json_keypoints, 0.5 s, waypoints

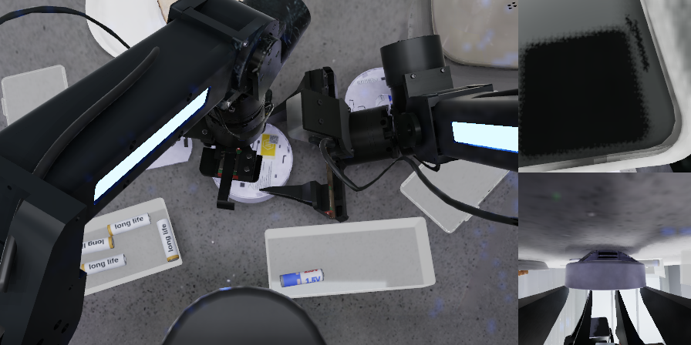R 394 -18 47, -2 91 -42, -100 -1 1, 82. L 394 15 58, -1 0 -100, -99 17 1, 33. Camera 158 -4 719, 30 0 -95, -2 -100 0
{"right": {"points": [395.9, -127.0, 97.1, 444.9, -17.2, 46.5, 342.7, -18.6, 47.7]}, "left": {"points": [395.3, 15.2, 178.5, 367.7, 19.6, 58.8, 419.5, 10.9, 58.1]}}

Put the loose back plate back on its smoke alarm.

{"right": {"points": [394.6, -127.5, 89.9, 444.7, -22.0, 32.0, 342.7, -21.2, 34.9]}, "left": {"points": [415.4, 85.6, 188.5, 371.9, 83.8, 68.7, 457.7, 86.0, 68.2]}}
